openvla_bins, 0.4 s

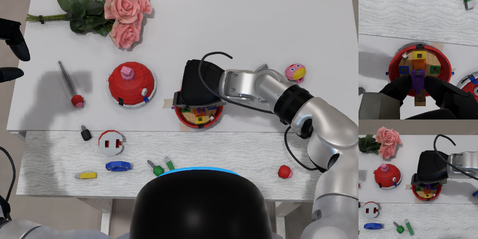R 43 -35 832, 5 22 97, -100 9 3, 14, tips -8 67 125, -12 89 122, -48 36 55. L -243 -84 622, 65 29 70, 35 -94 7, 13, tips 16 75 122, 16 94 127, 51 47 52. Camera 845, -6 -35 -93

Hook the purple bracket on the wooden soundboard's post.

128 128 129 128 128 126 1 128 128 128 128 128 128 128 128 128 128 128 128 128 128 128 40 128 128 128 128 128 128 128 128 128
